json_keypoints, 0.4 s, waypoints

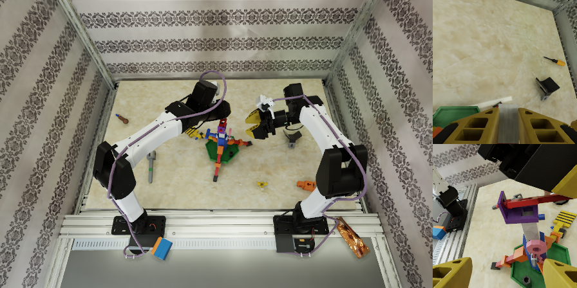R 297 -113 250, -3 94 -34, 95 -8 -31, 57. L 372 -23 249, 55 -53 -64, -21 -83 51, 16. Camera -173 -11 966, 49 2 -87, 0 -100 -2
{"right": {"points": [301.1, -225.8, 290.6, 260.7, -109.9, 262.1, 333.4, -115.8, 238.4]}, "left": {"points": [305.6, 40.6, 325.7, 368.1, -38.3, 257.9, 375.6, -8.7, 239.7]}}

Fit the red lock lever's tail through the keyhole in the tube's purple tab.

{"right": {"points": [301.8, -225.4, 291.6, 260.6, -109.9, 262.6, 333.4, -115.5, 238.7]}, "left": {"points": [305.2, 4.3, 333.8, 371.6, -31.2, 239.8, 376.1, -11.8, 237.8]}}
